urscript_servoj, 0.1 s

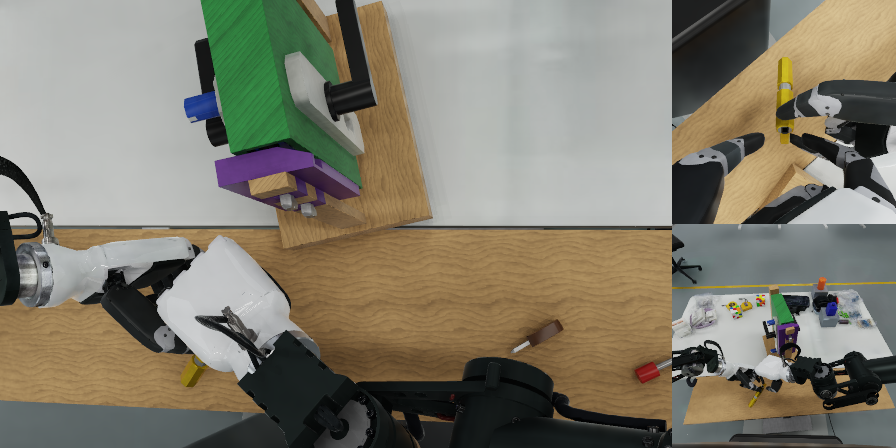R joints 68 -10 -6 103 -87 1 -32, 252 91 156, -21 27 -94, 57 82 11, 30, tips -3 111 204, -4 161 211, -13 120 143, -34 125 144, -52 130 146. L joints -48 44 -8 -93 27 -19 25, 257 99 122, -51 -80 -31, 69 -17 -70, 38, tips 11 106 207, 12 164 212, 20 119 144, 41 125 145, 59 131 146. Camera 317 -162 859, 6 22 -97, 12 -97 -21
servoj([1.1934, -0.1660, -0.1039, 1.7982, -1.5155, 0.0100, -0.5575]) # right
rq_move(182) # right
set_thumb([-0.003, 0.111, 0.204]) # right
set_index([-0.004, 0.161, 0.211]) # right
set_middle([-0.013, 0.120, 0.143]) # right
set_ring([-0.034, 0.125, 0.144]) # right
set_little([-0.052, 0.130, 0.146]) # right
servoj([-0.8323, 0.7704, -0.1434, -1.6207, 0.4758, -0.3238, 0.4369]) # left
rq_move(163) # left
set_thumb([0.011, 0.106, 0.207]) # left
set_index([0.012, 0.164, 0.212]) # left
set_middle([0.020, 0.119, 0.144]) # left
set_ring([0.041, 0.125, 0.145]) # left
set_little([0.059, 0.131, 0.146]) # left

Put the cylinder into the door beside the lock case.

servoj([1.1851, -0.1493, -0.1100, 1.7760, -1.5229, 0.0045, -0.5505]) # right
rq_move(168) # right
set_index([-0.004, 0.161, 0.210]) # right
servoj([-0.8305, 0.7704, -0.1459, -1.6206, 0.4756, -0.3239, 0.4365]) # left
rq_move(255) # left
set_thumb([0.011, 0.105, 0.207]) # left
set_index([0.012, 0.165, 0.213]) # left
